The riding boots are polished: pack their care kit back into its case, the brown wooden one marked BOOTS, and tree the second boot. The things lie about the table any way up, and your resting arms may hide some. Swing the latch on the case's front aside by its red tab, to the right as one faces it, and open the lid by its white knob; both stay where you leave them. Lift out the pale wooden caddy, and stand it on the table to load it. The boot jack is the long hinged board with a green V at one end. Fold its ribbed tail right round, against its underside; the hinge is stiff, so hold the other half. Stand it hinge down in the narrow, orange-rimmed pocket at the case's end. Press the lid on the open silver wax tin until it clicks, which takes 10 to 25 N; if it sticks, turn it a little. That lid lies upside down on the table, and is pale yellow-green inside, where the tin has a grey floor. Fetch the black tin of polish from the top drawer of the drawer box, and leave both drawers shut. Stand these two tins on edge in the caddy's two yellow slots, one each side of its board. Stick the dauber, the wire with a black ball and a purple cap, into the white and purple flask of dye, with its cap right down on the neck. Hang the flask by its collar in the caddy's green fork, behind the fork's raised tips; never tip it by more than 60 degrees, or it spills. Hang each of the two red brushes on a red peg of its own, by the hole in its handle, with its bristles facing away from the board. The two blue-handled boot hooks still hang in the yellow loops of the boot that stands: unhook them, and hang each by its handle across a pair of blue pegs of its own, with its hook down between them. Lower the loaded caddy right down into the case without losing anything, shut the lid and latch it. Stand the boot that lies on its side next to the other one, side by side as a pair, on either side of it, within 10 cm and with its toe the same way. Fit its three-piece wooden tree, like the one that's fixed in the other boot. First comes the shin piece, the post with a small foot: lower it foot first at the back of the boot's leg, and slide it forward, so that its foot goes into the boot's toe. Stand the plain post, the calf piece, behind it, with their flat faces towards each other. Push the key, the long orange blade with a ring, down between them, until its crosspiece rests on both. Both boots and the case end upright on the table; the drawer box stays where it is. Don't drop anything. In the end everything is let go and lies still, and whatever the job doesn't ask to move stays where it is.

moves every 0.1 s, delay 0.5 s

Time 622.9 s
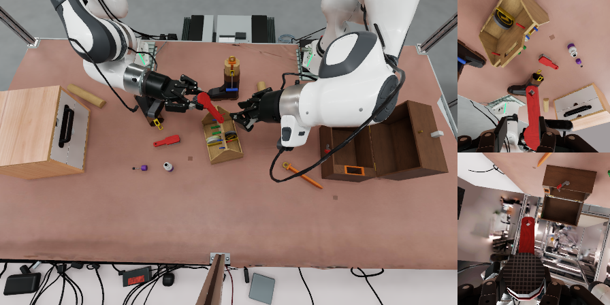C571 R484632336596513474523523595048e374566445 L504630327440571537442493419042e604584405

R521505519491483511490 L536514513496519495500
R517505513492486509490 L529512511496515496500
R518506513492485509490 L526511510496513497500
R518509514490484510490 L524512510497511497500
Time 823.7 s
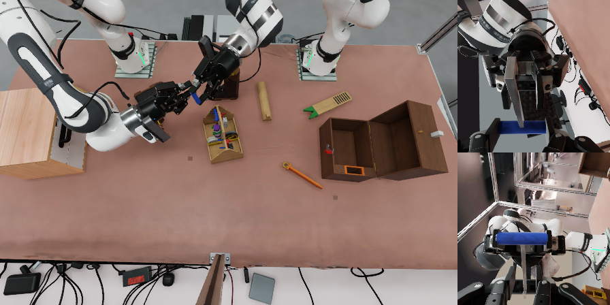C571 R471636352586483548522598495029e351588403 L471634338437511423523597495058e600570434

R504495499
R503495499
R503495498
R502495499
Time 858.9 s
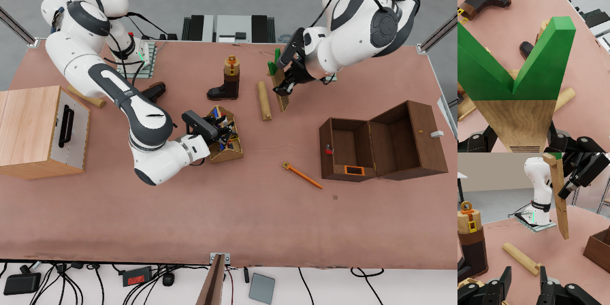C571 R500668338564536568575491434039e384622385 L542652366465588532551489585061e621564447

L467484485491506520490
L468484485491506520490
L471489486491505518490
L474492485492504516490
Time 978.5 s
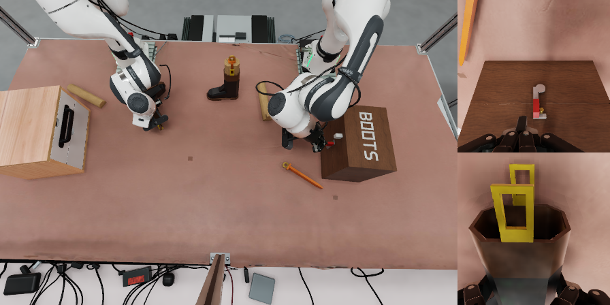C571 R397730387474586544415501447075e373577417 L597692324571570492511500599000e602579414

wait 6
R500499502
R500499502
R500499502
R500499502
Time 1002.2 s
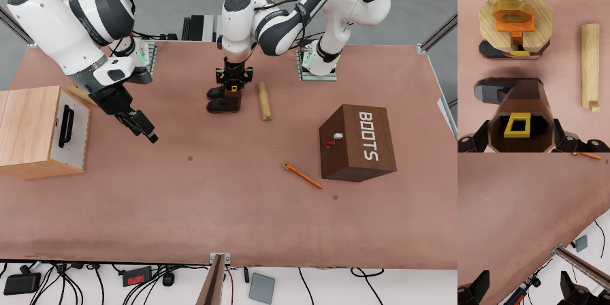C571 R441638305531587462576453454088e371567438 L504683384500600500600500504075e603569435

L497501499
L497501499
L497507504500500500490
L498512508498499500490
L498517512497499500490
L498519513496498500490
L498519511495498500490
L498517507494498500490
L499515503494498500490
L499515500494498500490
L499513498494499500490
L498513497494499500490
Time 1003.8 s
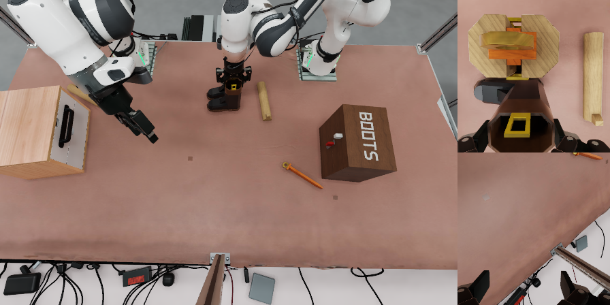C571 R441638305531587462576453454088e371567438 L504689390501600500600499506075e602570435

L499505495495500500490
L499505495495500500490
L499505495495500500490
L499504497496499500490
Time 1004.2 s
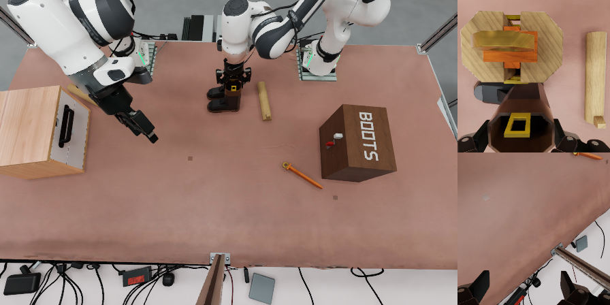C571 R441638305531587462576454454088e371567438 L503691390500600499600500506075e601570434

L499503498
L500502499
hold
hold
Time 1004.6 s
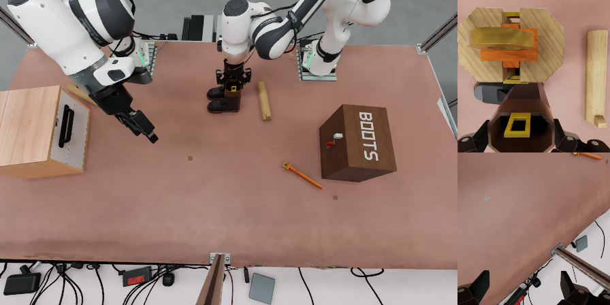C571 R441638305531587462576454454088e371567438 L503692390500600498600500506075e601570434

hold
L500499500500500500514
L500499500500500500514
L500499500500500500514
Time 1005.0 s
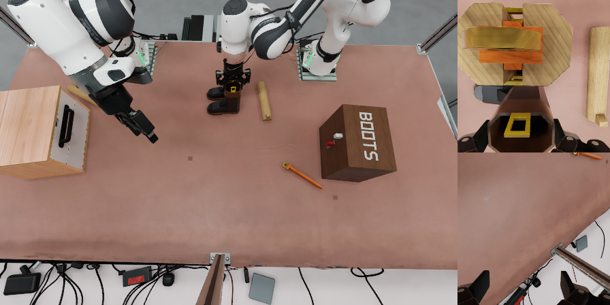C571 R441638305531587462576453454088e371567438 L503693389500600495600500506075e601570434

L500499500500500500511
hold
hold
hold
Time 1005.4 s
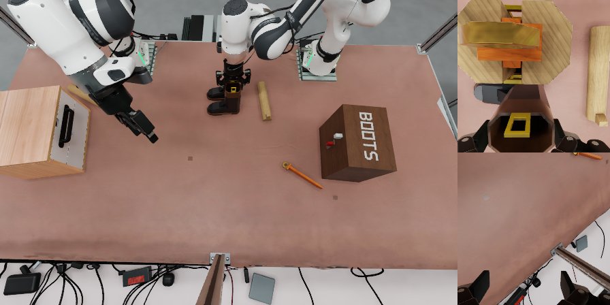C571 R441638306531587462576454454088e371567439 L503693389500600495600500507077e601570434

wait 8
L501490501
L501480502
L501470502
L502463504
L502460506
L502460508
L505460509504501501500
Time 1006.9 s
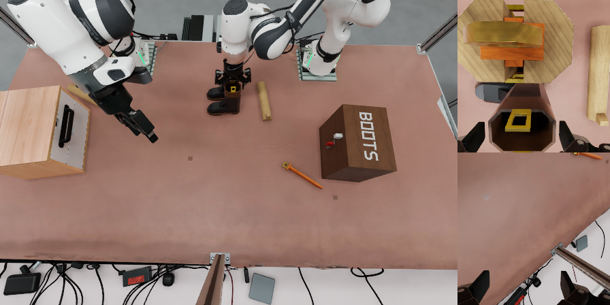C571 R441638306531587462576454454088e371567439 L503693389500600495600500507089e601570434

L507459509505501501500
L521459510509501502500
L534459510512501502500
L545473510512501503500
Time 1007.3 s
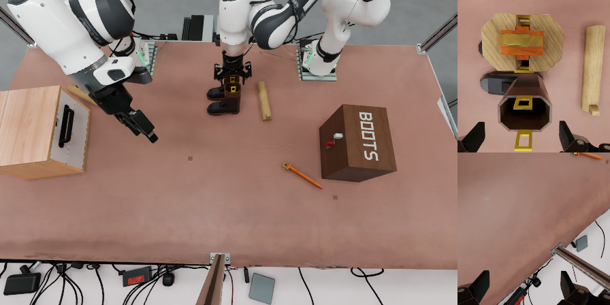C571 R441638306531587462576454454088e371567439 L503683388501600492600499508089e603568439

L551486509510500503500
L554500511509500503500
L541506511507500503500
L537515511507500503500
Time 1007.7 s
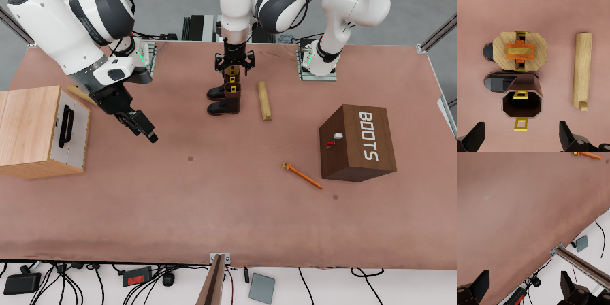C571 R441638306531587462576454454088e371567439 L505671390502600495600499508089e607566445

L534522511508500503500
L536529511509500504500
L528524508507500504500
L524528507506500505483
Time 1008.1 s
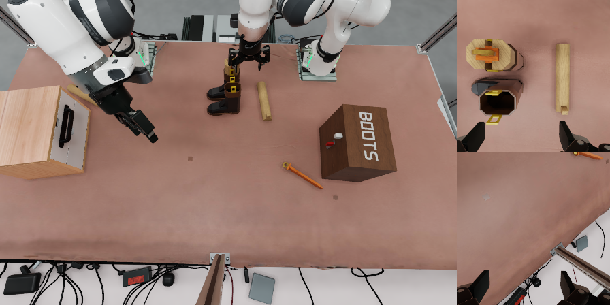C571 R441638306531587462576454454088e371567439 L517665390502600504600498508089e612564453

L521532506506500506483
L521538507508500506483
L517531505506500506500
L514534504507500505500
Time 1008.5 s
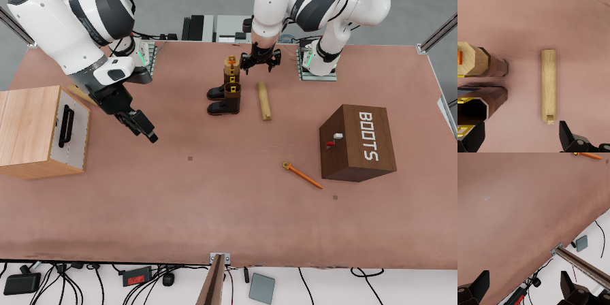C571 R441638306531587462576454454088e371567439 L530671393503599511600496509089e616564458

L510538503508500506500
L509545504510500506500
L505540502509499506500
L503544501509499505500
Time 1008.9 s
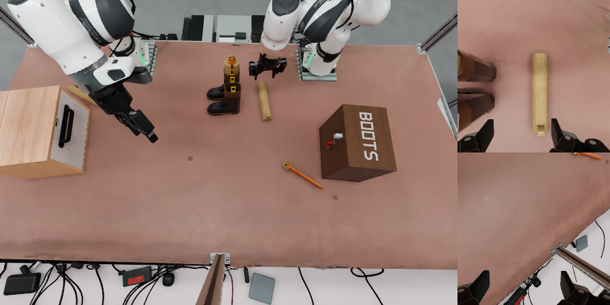C571 R441638306531587462576454454088e371567439 L537680394502599517600496509072e617564457

L501546501509499505500
L501550501509499505500
L499542501508499505500
L498541501506499505500
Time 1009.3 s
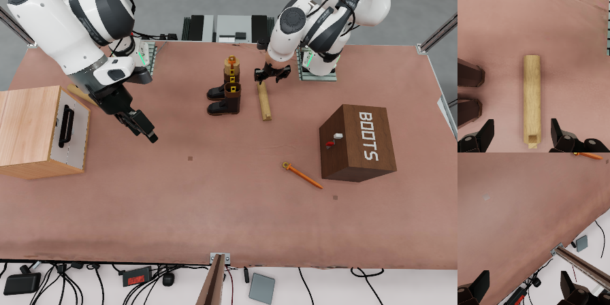C571 R441638306531587462576454454088e371567439 L543690396501597522600497509071e616564455

L497537501505499505500
L496534501504499505500
L497530501503499505500
L498527500503499505500
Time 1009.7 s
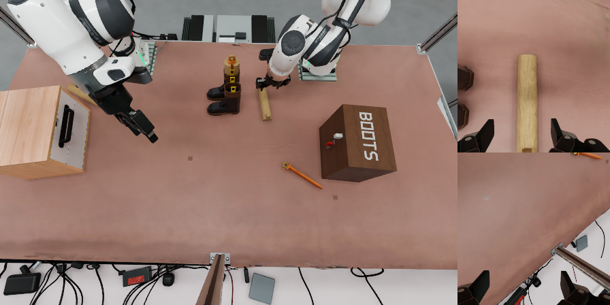C571 R441638306531587462576454454088e371567439 L546700396501596528600496509071e613564447

L497520500502499504500
L497517500502499504500
L497515500501499504500
L497515500501499504500
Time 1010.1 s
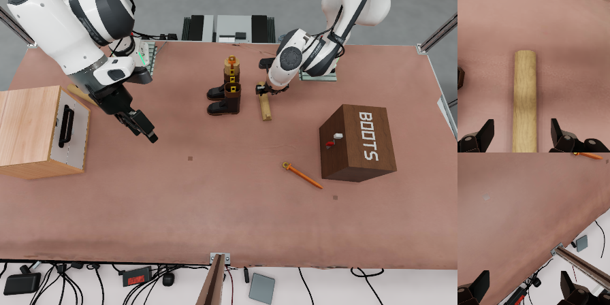C571 R441638306531587462576454454088e371567439 L547710396501595532600496509071e610566439

L498516500501500504500
L499517501501500504500
L499518501501500504500
L499515501501499503500
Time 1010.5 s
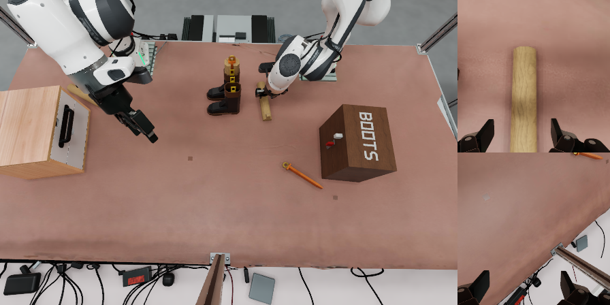C571 R441638306531587462576454454088e371567439 L547715396500594533600497509071e608568434

L499512501501499503500
L498509500501499503500
L498507500501499503500
L498506499501499503500
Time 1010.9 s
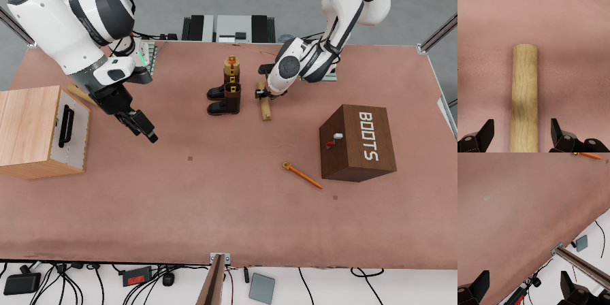C571 R441638306531587462576454454088e371567439 L547718396500594533600497509071e607569433

L498506499501499503500
L498506500501499503500
L499505501
L500503501
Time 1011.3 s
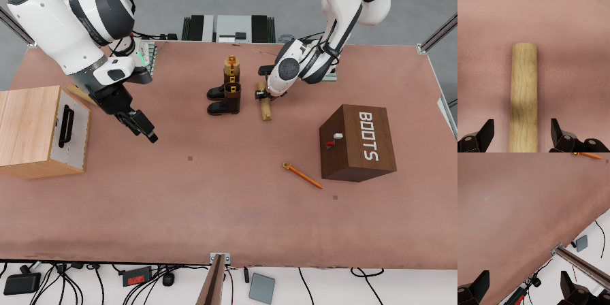C571 R441638306531587462576454454088e371567439 L547719396500594533600497509071e606569431

hold
hold
hold
hold
hold
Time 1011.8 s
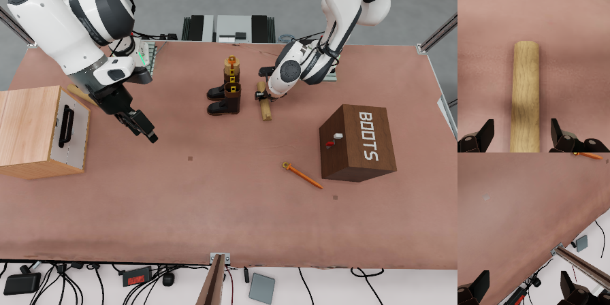C571 R441638306531587462576454454088e371567439 L546721396497594534600499510071e606570430

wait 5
L499507503
L499516506
L500516506
L500522508
L499523508
L497524508
L497522508
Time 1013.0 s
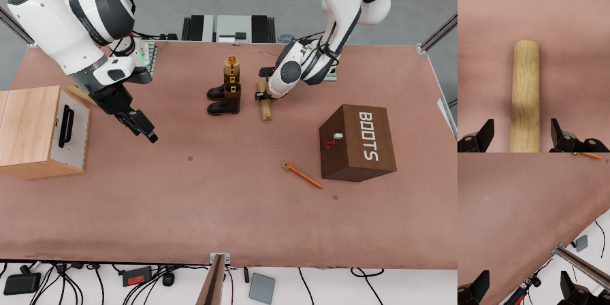C571 R441638306531587462576454454088e371567439 L546722396497594534600500510071e606570429

L497519507
L497517507
L497516506
L497515506
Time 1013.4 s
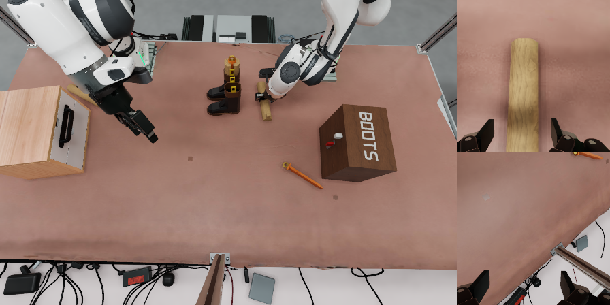C571 R441638306531587462576454454088e371567439 L547726398496594533600500510071e605571428

L497515507
L497514506
L497511505
L498509504
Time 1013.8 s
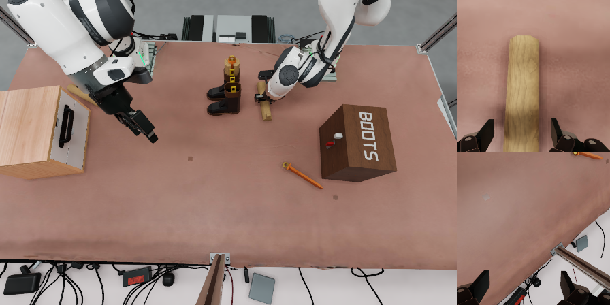C571 R441638306531587462576454454088e371567439 L547729399496594534599500510071e603573425

L498507504
L498506503
L498506503
L498506503
